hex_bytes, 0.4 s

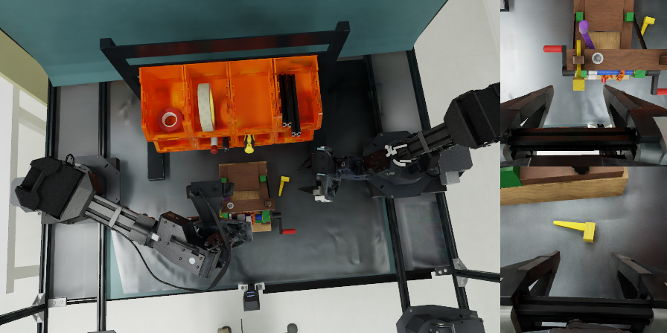R 151 993 191, -70 71 1, 4 3 100, 55. L -75 775 51, -1 93 38, 100 -2 7, 55. Camera 1043, 0 98 22, 100 0 0

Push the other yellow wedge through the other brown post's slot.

81080686B7FD802807831800800800800800800012
